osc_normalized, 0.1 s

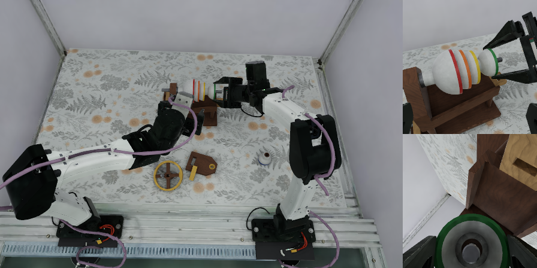R 443 -86 150, 45 71 -55, -78 1 -63, 56. L 320 9 226, 89 -33 -32, -35 -94 0, 91. Camera -188 -18 956, 49 -2 -87, 1 -100 3

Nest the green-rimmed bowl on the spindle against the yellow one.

[0.000, 0.015, 0.002, -0.006, 0.000, 0.002, -0.10, 0.000, 0.000, 0.000, 0.000, 0.000, 0.000, -1.00]
